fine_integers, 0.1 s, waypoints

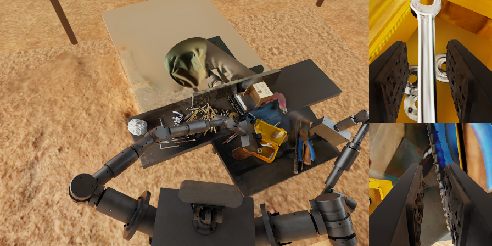R 485 -556 142, 11 24 -96, -39 -88 -27, 12. L 477 -305 56, 7 -69 -72, -99 -11 1, 25. Camera -171 41 1240, 53 6 -85, 11 -99 0
48547,-55628,14227,-28165,5937,-862,1230,47691,-30495,5637,18810,-16839,7450,2541

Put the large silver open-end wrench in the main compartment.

48610,-55820,14381,-28192,5924,-906,1132,47578,-30523,4437,18774,-16844,7474,1468
